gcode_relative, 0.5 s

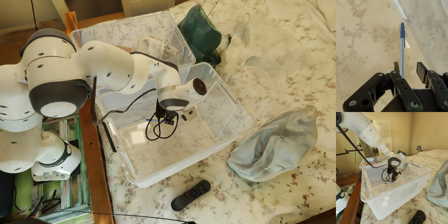R 503 75 -8, -35 18 -92, 32 95 7, 37. Camera 401 -362 908, 12 45 -89, 97 -26 0

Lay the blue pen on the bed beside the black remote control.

G91 G1 X-8.6 Y4.6 Z-33.0 A0.0 B-0.1 C0.1 S25.6
